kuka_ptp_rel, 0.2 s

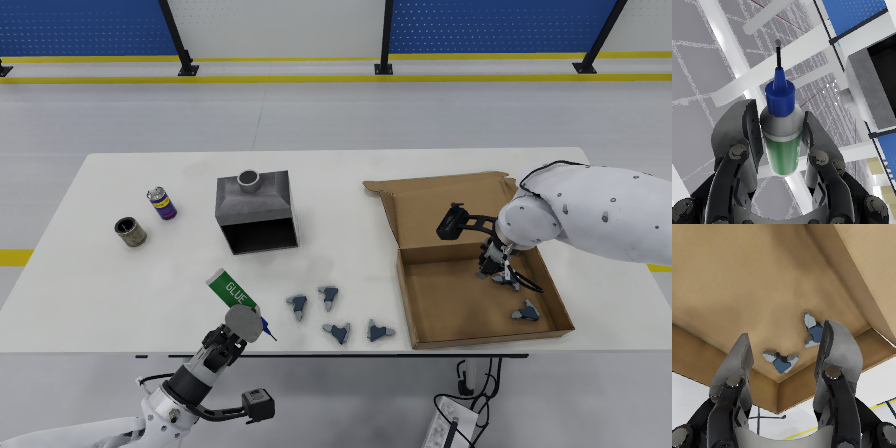R joints 20 -63 -55 -69 11 -20 42, 524 -269 99, 11 2 -99, 82 -57 8, 55. L joints 31 -21 26 -113 175 24 -58, 371 178 214, 81 -57 12, 40 41 -82, 34. Camera 145 25 774, 58 2 -81, 1 -100 -2

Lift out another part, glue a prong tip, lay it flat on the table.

R: PTP_REL {A1 -1.13, A2 2.04, A3 0.36, A4 3.19, A5 -4.26, A6 -6.87, A7 -0.91}
R: GRIP(56.1)
L: GRIP(0.0)
